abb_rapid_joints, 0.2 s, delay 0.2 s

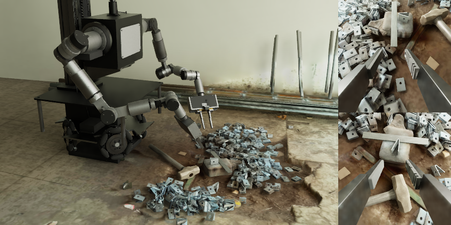R joints 127 -93 -116 -67 22 72 -17, 471 -59 134, 38 34 -86, 67 -74 0, 36. L joints -97 -71 135 -104 -24 55 9, 450 171 141, 38 -52 -77, -81 -59 0, 37. Camera 906 -1674 910, -32 88 -34, 94 35 0
T_ROB_R: MoveAbsJ [127.3,-93.4,-116.0,-66.6,21.9,72.4,-16.8], vmax, fine, tool0;
T_ROB_R: g_MoveTo 36.5;
T_ROB_L: MoveAbsJ [-96.7,-70.9,134.9,-103.8,-23.9,55.1,9.1], vmax, fine, tool0;
T_ROB_L: g_MoveTo 37.0;

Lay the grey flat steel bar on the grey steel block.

T_ROB_R: MoveAbsJ [124.3,-90.5,-114.9,-75.4,22.3,78.2,-15.9], vmax, fine, tool0;
T_ROB_R: g_MoveTo 37.0;
T_ROB_L: g_MoveTo 37.3;
